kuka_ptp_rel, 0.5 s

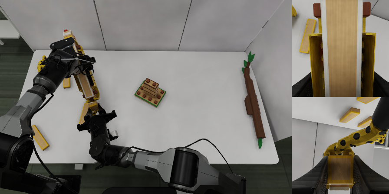R joints 77 131 -95 -81 49 -76, 282 191 155, 84 31 -44, -38 92 -9, 31. L joints -14 96 -81 19 51 -45, 430 255 222, 50 12 -86, 37 -92 9, 63. Camera 4 -2 856, 43 -1 -90, 2 -100 2

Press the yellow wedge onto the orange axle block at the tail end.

R: PTP_REL {A1 -0.51, A2 0.65, A3 -0.39, A4 -0.42, A5 -0.47, A6 0.26}
R: GRIP(0.0)
L: GRIP(22.2)
